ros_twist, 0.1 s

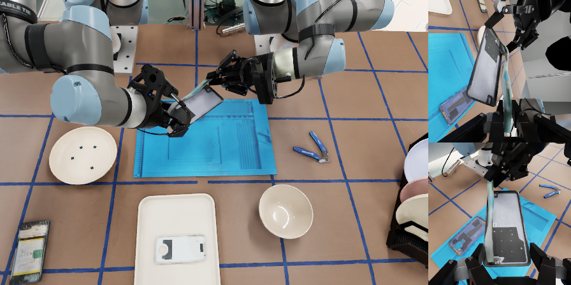R 451 -52 212, -41 50 -76, 77 64 0, 74. L 344 38 238, -14 -90 -41, -27 -37 89, 15. Camera 853 -12 814, -48 7 -88, 4 100 7

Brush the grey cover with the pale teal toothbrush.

right_twist: {linear: {x: 0.000, y: 0.000, z: 0.000}, angular: {x: 0.00, y: 0.00, z: 0.00}}
right_gripper: {position: 0.033}
left_twist: {linear: {x: -0.103, y: 0.125, z: 0.000}, angular: {x: 0.00, y: 0.00, z: 0.00}}
left_gripper: {position: 0.000}
